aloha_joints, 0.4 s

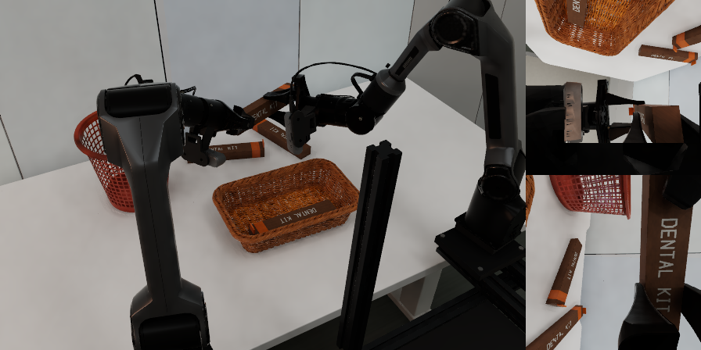R joints 24 112 -41 2 -53 -89, 406 -79 220, 86 48 -17, 18 4 98, 35. L joints -27 112 -70 -77 46 -83, 380 7 225, 22 -82 -53, 92 35 -16, 35. Camera -431 415 829, 67 -38 -63, -49 -87 0
[-0.464, 1.955, -1.224, -1.343, 0.801, -1.445, 0.35, 0.411, 1.960, -0.721, 0.042, -0.923, -1.560, 0.35]

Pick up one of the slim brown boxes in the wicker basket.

[-0.464, 1.954, -1.223, -1.344, 0.799, -1.444, 0.21, 0.411, 1.960, -0.721, 0.041, -0.922, -1.560, 0.31]
